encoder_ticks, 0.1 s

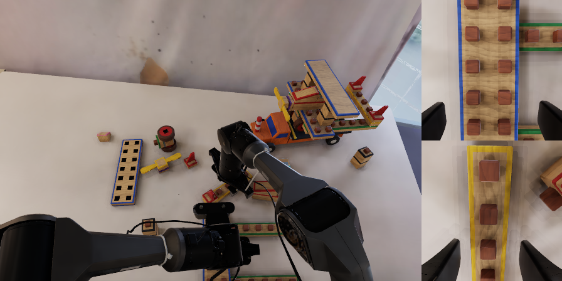R joints 37 135 -107 2 67 80, 389 -35 31, 1 1 -100, -72 -69 -1, 49. L joints -68 109 -73 17 55 -86, 191 -26 73, 24 4 -97, 15 -99 0, 81. Camera 2 -36 733, 60 8 -79, 13 -99 0
2466,3582,826,2067,2806,2954,49,1279,3291,1217,2236,2670,1074,81

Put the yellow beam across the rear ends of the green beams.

2466,3592,821,2067,2800,2954,50,1279,3291,1217,2236,2670,1074,82
